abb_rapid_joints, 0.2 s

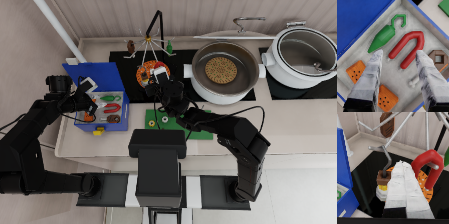R joints 54 111 -76 -36 -26 -4, 395 49 283, 88 47 -10, 47 -88 0, 0. L joints 2 85 -61 27 -26 39, 323 273 175, 50 -40 -77, -68 -73 -6, 41. Camera 9 -31 844, 37 2 -93, 3 -100 -1
T_ROB_R: MoveAbsJ [54.0,111.0,-75.9,-36.1,-26.3,-3.8], vmax, fine, tool0;
T_ROB_R: g_MoveTo 0.0;
T_ROB_L: MoveAbsJ [2.3,84.8,-61.1,27.2,-25.8,38.8], vmax, fine, tool0;
T_ROB_L: g_MoveTo 41.2;

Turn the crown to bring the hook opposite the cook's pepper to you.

T_ROB_R: MoveAbsJ [51.9,109.5,-73.8,-36.3,-22.9,-4.1], vmax, fine, tool0;
T_ROB_L: MoveAbsJ [4.1,94.4,-70.7,35.8,-30.2,50.2], vmax, fine, tool0;
T_ROB_L: g_MoveTo 40.1;
